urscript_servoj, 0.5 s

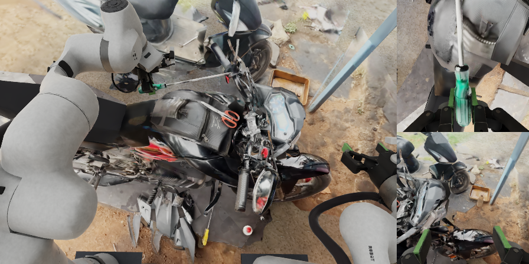R joints -9 -69 -38 -172 -3 156 -37, 351 -498 1186, 83 3 -56, 2 -100 -2, 91. L joints -30 15 18 -99 -12 111 76, 600 126 1087, -5 -11 -99, -99 -15 6, 25. Camera 56 -46 1915, 41 1 -91, 1 -100 0
servoj([-0.1498, -1.2034, -0.6686, -3.0084, -0.0550, 2.7313, -0.6488]) # right
rq_move(0) # right
servoj([-0.5155, 0.2552, 0.3117, -1.7273, -0.2158, 1.9429, 1.3191]) # left
rq_move(185) # left

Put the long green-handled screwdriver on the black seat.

servoj([-0.4935, 0.1633, 0.3515, -1.8143, -0.3679, 1.9746, 0.8833]) # left
rq_move(255) # left
